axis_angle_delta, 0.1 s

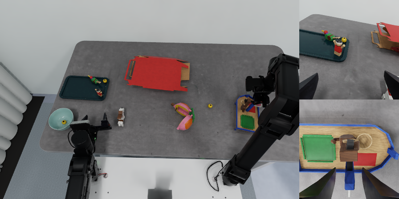R 335 -454 128, -1 -1 -100, 98 -22 -1, 33. L 239 304 109, 97 1 -24, 6 -98 18, 88. Camera -137 34 872, 53 2 -85, 3 -100 -1

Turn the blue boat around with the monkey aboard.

right position: -0.2 -0.9 0.1; rotation: 0.39 -0.89 -0.26 0.9; gripper: 3.4
left position: 0.0 0.0 0.0
